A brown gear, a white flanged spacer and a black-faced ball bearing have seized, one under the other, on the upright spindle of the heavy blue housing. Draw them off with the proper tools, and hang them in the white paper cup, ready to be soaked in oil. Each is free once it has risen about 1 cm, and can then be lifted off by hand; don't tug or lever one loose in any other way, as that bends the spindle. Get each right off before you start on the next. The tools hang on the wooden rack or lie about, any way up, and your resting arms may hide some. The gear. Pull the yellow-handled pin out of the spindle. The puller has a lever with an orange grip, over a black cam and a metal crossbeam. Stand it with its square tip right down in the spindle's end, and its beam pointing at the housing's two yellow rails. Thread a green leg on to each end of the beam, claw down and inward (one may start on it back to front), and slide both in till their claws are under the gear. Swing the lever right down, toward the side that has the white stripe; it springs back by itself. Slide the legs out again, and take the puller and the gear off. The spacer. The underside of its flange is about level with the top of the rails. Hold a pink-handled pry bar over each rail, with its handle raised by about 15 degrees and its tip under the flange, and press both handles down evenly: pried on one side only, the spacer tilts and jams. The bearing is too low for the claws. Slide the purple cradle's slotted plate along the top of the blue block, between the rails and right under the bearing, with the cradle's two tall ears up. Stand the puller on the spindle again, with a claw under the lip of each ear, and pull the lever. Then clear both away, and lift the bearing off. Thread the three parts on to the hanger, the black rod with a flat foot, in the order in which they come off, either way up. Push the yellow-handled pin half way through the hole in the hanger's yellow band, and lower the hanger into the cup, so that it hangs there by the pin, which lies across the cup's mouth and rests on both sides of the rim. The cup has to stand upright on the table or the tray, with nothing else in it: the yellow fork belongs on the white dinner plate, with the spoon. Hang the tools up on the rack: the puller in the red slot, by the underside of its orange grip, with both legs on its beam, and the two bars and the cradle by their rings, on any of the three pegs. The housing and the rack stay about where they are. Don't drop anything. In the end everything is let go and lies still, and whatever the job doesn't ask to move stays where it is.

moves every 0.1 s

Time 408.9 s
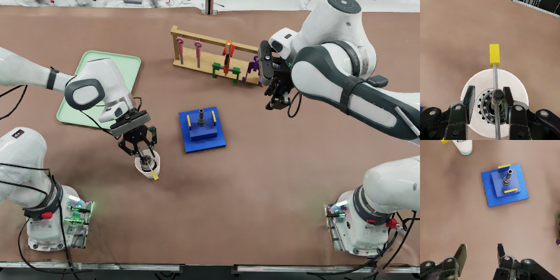C564 R547688372478598500499499600043e630609274 L451743349536571440413501450034e318651369

L483472519
L482464517
L483458513
L487453506
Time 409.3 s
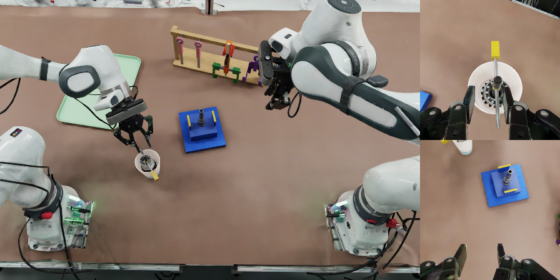C564 R547688372478598500499499600043e630609274 L448735355534573441413500450034e315649365

L491451501498501498500
L494455498497501498500
L495460497497500498500
L495470496496499498500
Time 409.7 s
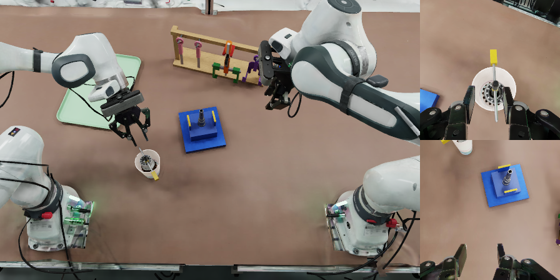C564 R547688372478598500499499600043e630609274 L447725356533575442413501451034e313646361

L495478496495499498500
L494484496495499497500
L494486497495499497500
L494486497495499497500
L494486497495499497500
L494486497495499497500
L494486497495499497500
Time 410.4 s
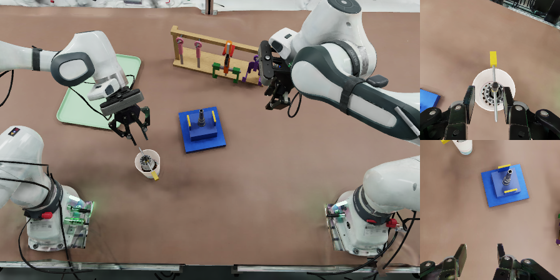C564 R547688372478598500499499600043e630609274 L447723355532575442413500451034e313646360

L495486497495499497500
L496487498496499497500
L498489498497499497500
L499492498498499498500
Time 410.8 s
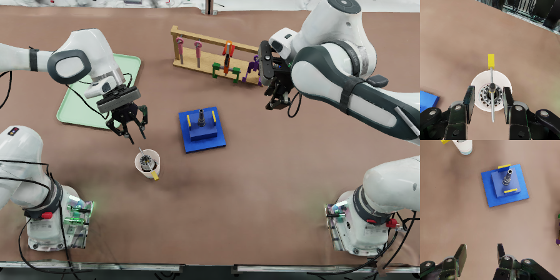C564 R547688372478598500499499600043e630609274 L446722355534573440413500451034e311648360

L500494497
L500495497
L500495497
L500495497
L500495497
L500496497
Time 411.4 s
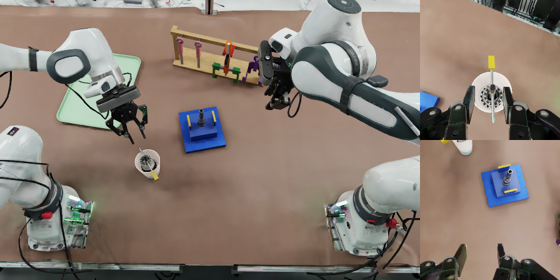C564 R547688372478598500499499600043e630609274 L446721355534572440413500450034e311649359

L499497498
L499499498
hold
hold
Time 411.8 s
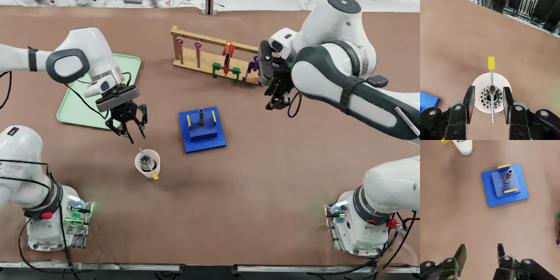C564 R547688372478598500499499600043e630609274 L446720355535572440413500450034e310649359

hold
hold
hold
hold
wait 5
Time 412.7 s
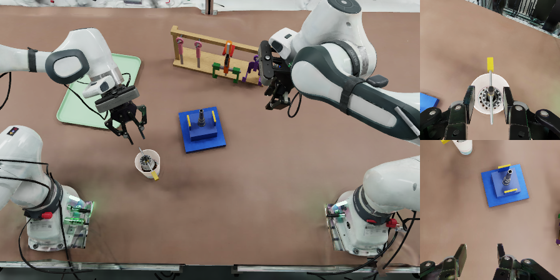C564 R547688372478598500499499600043e630609274 L445720355535571439413500450034e310650359

hold
hold
hold
hold
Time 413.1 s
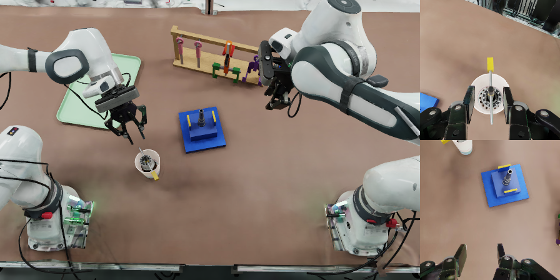C564 R547688372478598500499499600043e630609274 L445720355535571439413500450034e310650359

hold
hold
hold
hold
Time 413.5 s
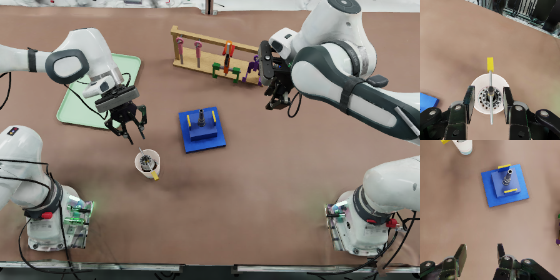C564 R547688372478598500499499600043e630609274 L445720355535571439413500450034e310650359

done
